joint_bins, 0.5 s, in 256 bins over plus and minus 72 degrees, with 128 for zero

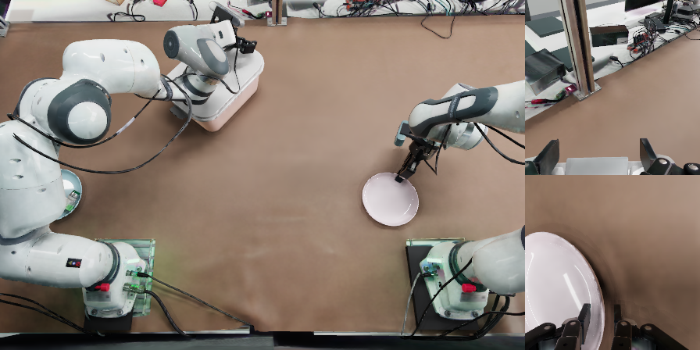R joints 17 10 -6 -152 28 138 -74, 290 -414 22, -40 23 -88, 76 -45 -47, 26. L joints -6 49 -33 -90 -47 190 70, 749 112 171, 61 -51 -61, -64 -77 1, 81. Camera -46 37 1051, 32 2 -95, 0 -100 -2

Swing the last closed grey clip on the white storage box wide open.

128 128 128 128 128 128 128 80 128 128 128 128 126 128 130 245
